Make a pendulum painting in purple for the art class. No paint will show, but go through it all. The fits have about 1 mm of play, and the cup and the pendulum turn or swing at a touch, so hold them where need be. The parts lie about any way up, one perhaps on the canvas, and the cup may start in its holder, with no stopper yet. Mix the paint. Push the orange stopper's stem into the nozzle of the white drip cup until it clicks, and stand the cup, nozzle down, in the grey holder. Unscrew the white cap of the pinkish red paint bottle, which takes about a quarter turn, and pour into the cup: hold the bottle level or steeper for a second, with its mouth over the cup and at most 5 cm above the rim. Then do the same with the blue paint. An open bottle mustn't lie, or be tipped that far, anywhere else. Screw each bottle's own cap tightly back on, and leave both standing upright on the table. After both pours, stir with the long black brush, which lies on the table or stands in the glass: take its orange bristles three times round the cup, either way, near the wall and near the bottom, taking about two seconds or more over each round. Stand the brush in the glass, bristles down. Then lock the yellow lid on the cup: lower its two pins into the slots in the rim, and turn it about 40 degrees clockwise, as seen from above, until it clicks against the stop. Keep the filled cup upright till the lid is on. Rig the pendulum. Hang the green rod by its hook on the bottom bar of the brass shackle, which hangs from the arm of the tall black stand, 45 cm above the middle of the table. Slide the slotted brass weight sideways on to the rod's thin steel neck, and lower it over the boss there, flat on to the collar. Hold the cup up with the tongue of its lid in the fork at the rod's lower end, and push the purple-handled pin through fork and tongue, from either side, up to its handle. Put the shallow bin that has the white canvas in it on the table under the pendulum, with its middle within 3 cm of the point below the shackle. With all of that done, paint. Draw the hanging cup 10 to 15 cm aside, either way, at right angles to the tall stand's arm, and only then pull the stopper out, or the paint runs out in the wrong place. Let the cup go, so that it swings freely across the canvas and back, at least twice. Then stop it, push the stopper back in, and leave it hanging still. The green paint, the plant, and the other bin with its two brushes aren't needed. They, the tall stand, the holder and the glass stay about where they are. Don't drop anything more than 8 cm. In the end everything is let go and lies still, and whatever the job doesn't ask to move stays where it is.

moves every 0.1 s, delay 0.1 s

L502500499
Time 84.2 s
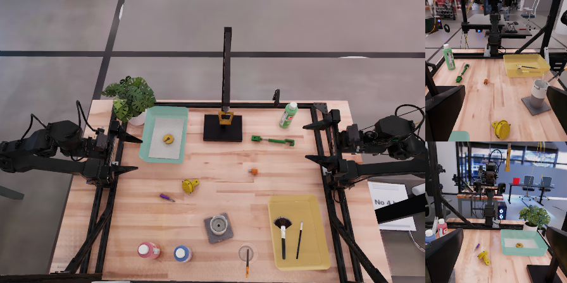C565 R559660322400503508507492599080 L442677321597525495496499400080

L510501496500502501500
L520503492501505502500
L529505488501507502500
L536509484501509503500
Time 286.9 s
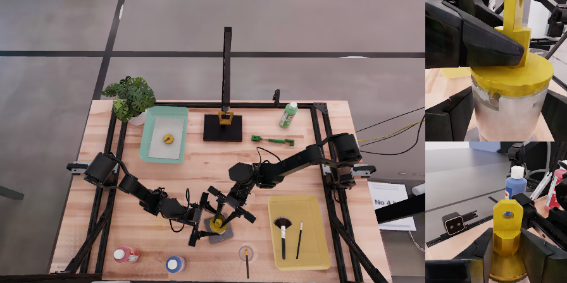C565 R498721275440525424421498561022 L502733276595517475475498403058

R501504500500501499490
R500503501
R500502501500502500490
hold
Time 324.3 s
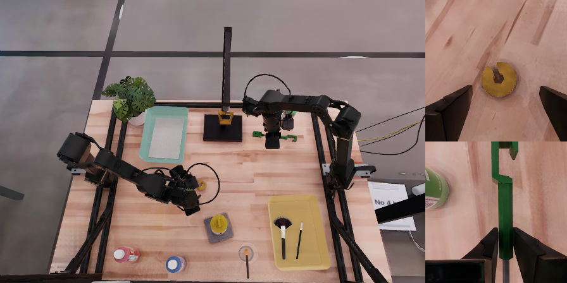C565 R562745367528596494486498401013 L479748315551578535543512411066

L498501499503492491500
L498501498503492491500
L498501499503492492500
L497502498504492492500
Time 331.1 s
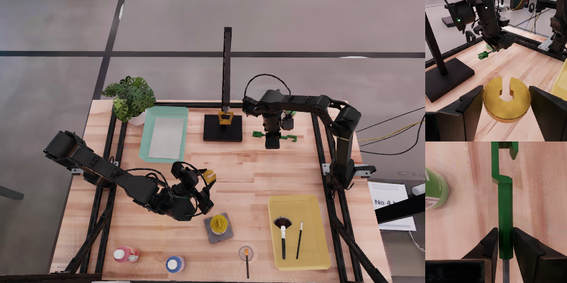C565 R562745367528596494486498401013 L494691312575536555560498420044

L494468502502502498490
L499496500
hold
hold
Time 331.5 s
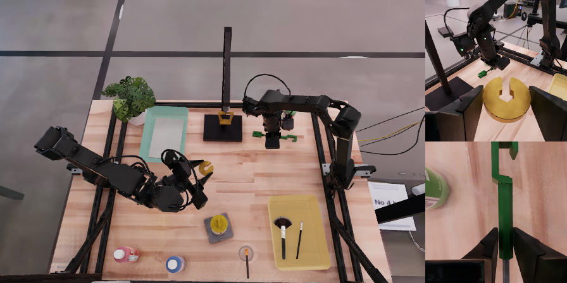C565 R562745367528596494486498401013 L492683312577534554558498419044

hold
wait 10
L502494499500501500490
L507478495501503498490
L513459491502506497490
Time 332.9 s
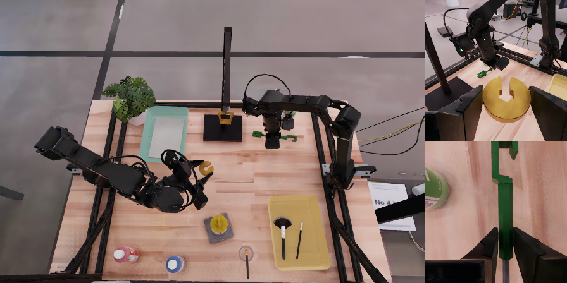C565 R562745367528596494486498401013 L493680312578533553557498418044

L515443489503508495490
L514433489504509495490
L510431490505509494490
L506436493505508494490
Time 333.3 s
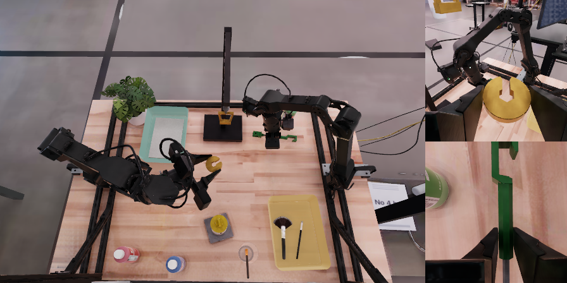C565 R562745367528596494486498401013 L499655307586525545547499412044

L502449495504506495490
L500469497503504497490
L500487499
L501497500
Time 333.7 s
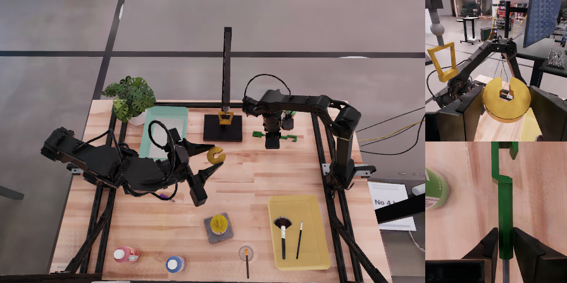C565 R562745367528596494486498401013 L500641305590518540541500409044

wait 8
R499500498500499500490
R497498495500495501490
R494497492499490502490
R492496487499485503490
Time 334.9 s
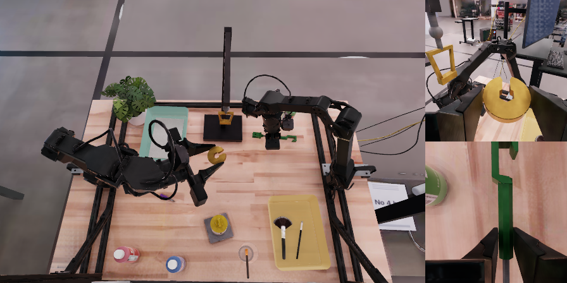C565 R561744365528596496492498400013 L500641305590518540541500409044

R490495483499480504490
R488495479500475504490
R487493475500471505490
R487493471500468505490
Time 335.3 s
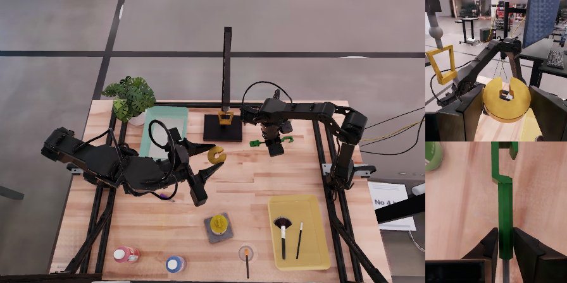C565 R556742358522598503525497403013 L500641305590518540541500409044

R487492469500465505490
R488492466500462505490
R490492464500460505490
R492493462501459505490
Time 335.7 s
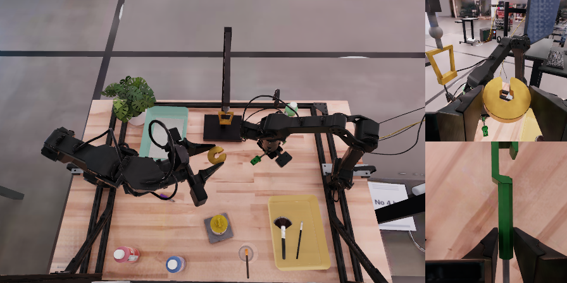C565 R551739345511599511570500429013 L500641305590518540541500409044

R494493461502458506490
R497493460502457506490
R499493461503457505490
R501494462504457505490
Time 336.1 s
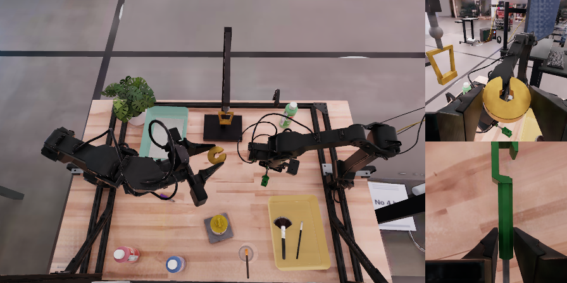C565 R549736327493599514599509488013 L500641305590518540541500409044

R503494463504458505490
R505495464504460506490
R507496466504462506490
R508497469505464505490
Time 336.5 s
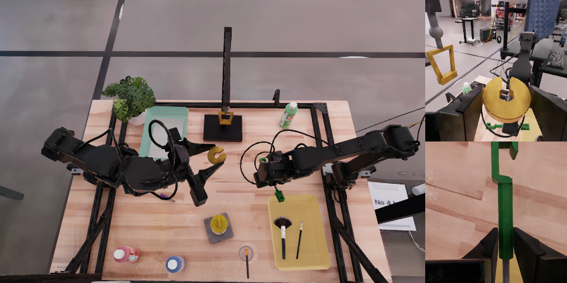C565 R551734315479597511592515537013 L500641305590518540541500409044

R508496471505467505490
R508497475504470505490
R509498479504474505490
R508499482504478504490
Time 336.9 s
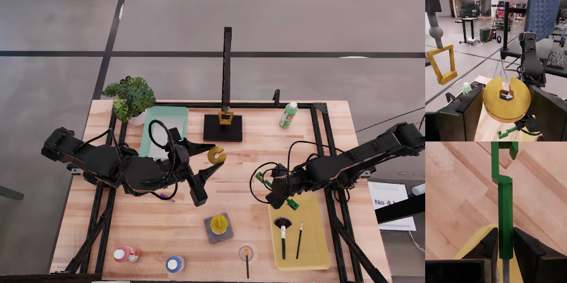C565 R554733304468595505563517576013 L500641305590519540541500409044

R507499485503482504490
R504500490502487503490
R502500495501492502490
R501500498
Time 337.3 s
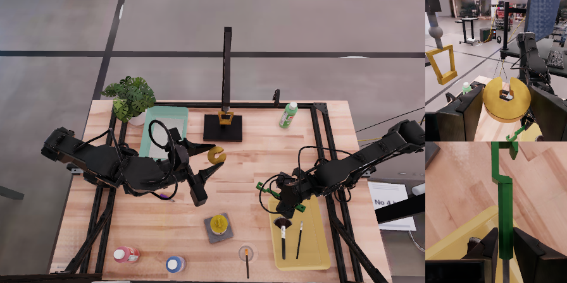C565 R555733300464593502550517585013 L500641305590519540541500409044

hold
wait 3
R499499500
R494498499499500502490
R486496497499498505490
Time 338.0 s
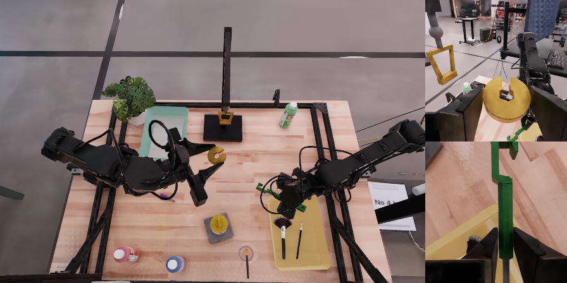C565 R555732300464593501550518585013 L500641305590519540541500409044

R479493496498497508490
R473490496498497511490
R468486496498496514490
R464483497498495516490
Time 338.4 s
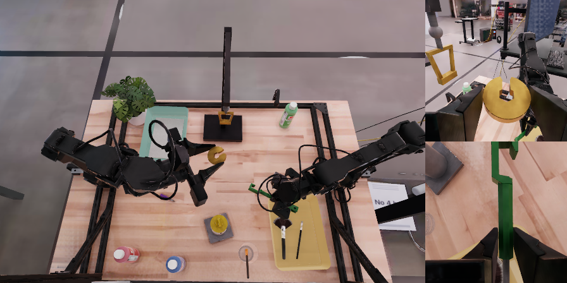C565 R544729299451587497542527586013 L500641305590519540541500409044

R460478498499495518490
R458475500500495520490
R457470503501496522490
R457466506502496523490
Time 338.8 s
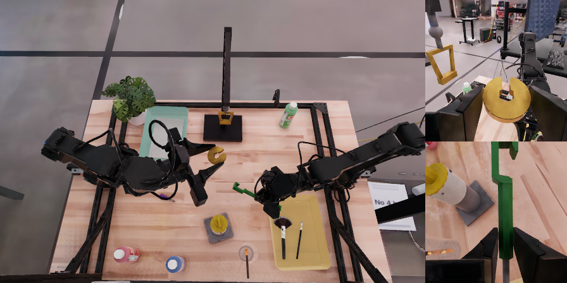C565 R527720299429570492527537589013 L500641306590519540541500409044

R459462509504496524490
R461458512505497525490
R465455515507498525490
R469453517508499526490
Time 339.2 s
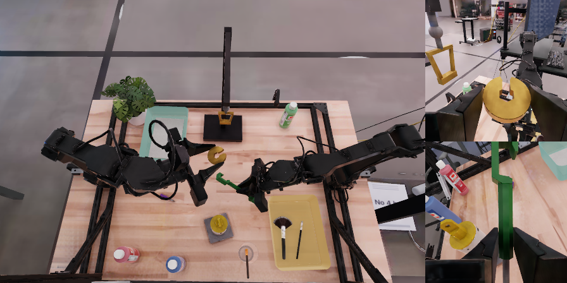C565 R511704304410544493511537592013 L500641305590519540541500409044

R474452518509500526490
R479452520510502525490
R484453521511503524490
R489455521511504523490
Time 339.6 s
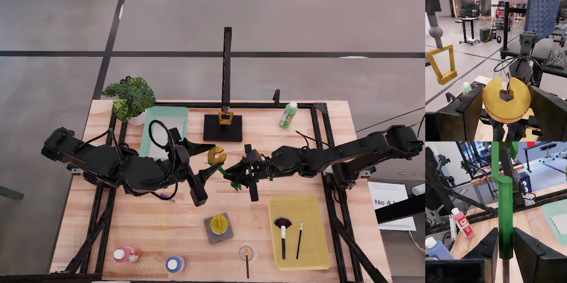C565 R502685312401511498501525597013 L500641305590519540541500409044

R494457520511504522490
R498459519511505520490
R501464517510505518490
R503469515509505516490
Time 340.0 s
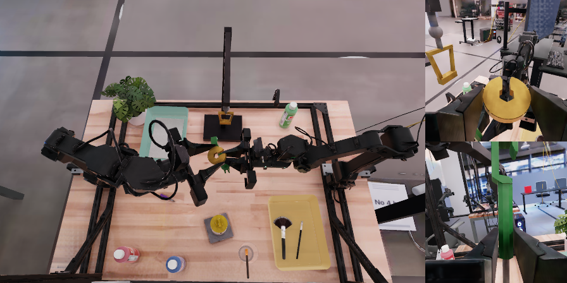C565 R500669319401483503501510599013 L500641306590519540541500409044

R504475512508504513490
R504480510507504511490
R504485508505503508490
R503490504503502505490
